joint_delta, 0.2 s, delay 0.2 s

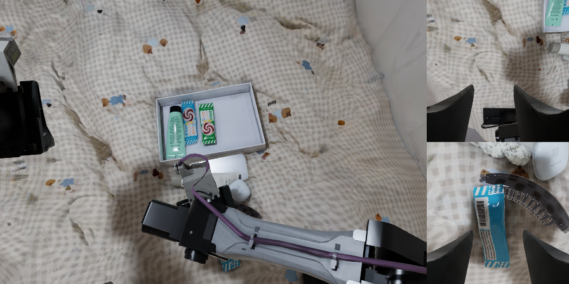R joints 69 104 74 -58 21 55, 148 22 88, 35 -10 -93, 20 -96 17, 59. L joints 12 86 113 -88 6 11, 279 305 338, 48 0 -87, -1 -100 -1, 47. Camera 67 27 810, 36 -2 -93, -9 -100 -2

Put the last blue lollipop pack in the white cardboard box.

R504495478516501506499 L501499500500500500499
